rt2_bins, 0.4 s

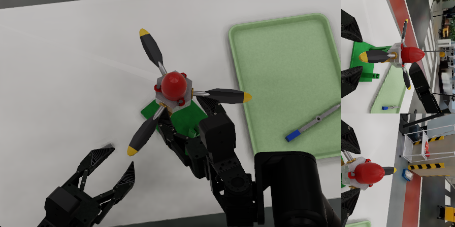R 420 5 234, 83 26 -50, 27 -96 -5, 63. L 337 135 177, 70 -60 -39, -66 -75 -3, 45. Camera 151 55 1082, 28 -3 -96, -10 -99 0

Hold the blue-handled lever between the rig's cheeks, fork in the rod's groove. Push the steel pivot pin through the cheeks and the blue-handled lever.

0 111 96 115 174 128 157 81 107 154 114 169 161 113 176
